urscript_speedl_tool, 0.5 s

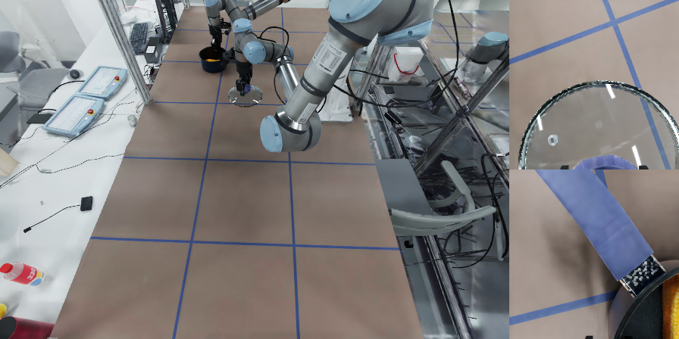R -236 941 1591, 1 100 0, -27 0 -96, 31. L -48 830 1057, 0 100 0, 38 0 93, 63. Camera 1000, 0 82 57, 100 0 0

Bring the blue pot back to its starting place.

speedl(in_tool([-0.002, 0.002, -0.003, 0.00, 0.00, 0.00]), a=5) # right
rq_move(255) # right
speedl(in_tool([0.000, 0.000, 0.000, 0.00, 0.00, 0.00]), a=5) # left
rq_move(191) # left
